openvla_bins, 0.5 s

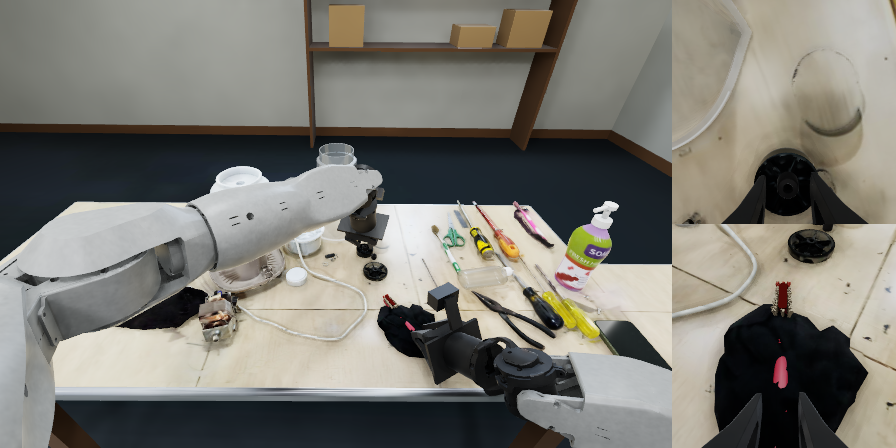R 154 197 596, -38 1 92, 88 -28 37, 23. L 71 48 804, 12 57 81, 94 20 -28, 27. Base. Camera 537, 0 -81 -58

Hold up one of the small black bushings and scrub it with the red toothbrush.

127 111 107 126 126 129 66 134 116 107 126 130 128 80 128 128 128
